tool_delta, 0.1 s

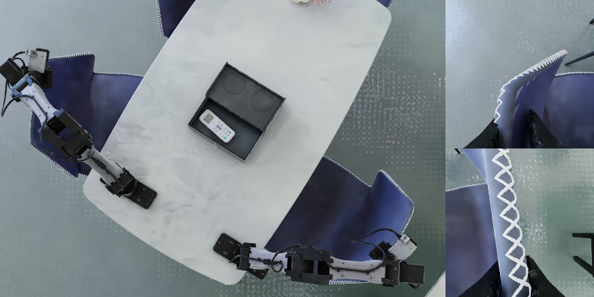R 539 1752 -40, 28 89 37, 72 6 -69, 19. L -612 1752 574, 7 79 62, 98 5 -17, 22. Camera 1835, 0 99 17, 100 0 0

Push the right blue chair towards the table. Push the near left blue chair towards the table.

R489458473504498515481 L528562506477503503478
